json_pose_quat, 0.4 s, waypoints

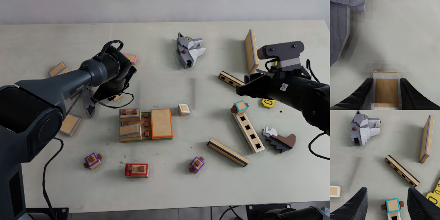R 324 -244 232, 69 12 -72, 17 -99 0, 42. L 400 143 39, 20 18 -96, 70 -71 1, 30. Camera 4 0 717, 44 -3 -90, -2 -100 2
{"right": {"position": [0.324, -0.244, 0.232], "rotation": [0.033, -0.923, -0.080, -0.375], "gripper": 0.042}, "left": {"position": [0.400, 0.143, 0.039], "rotation": [0.049, -0.917, -0.375, -0.127], "gripper": 0.030}}

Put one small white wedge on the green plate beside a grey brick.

{"right": {"gripper": 0.044}, "left": {"position": [0.390, 0.134, 0.102], "rotation": [0.048, -0.954, -0.276, -0.111], "gripper": 0.000}}
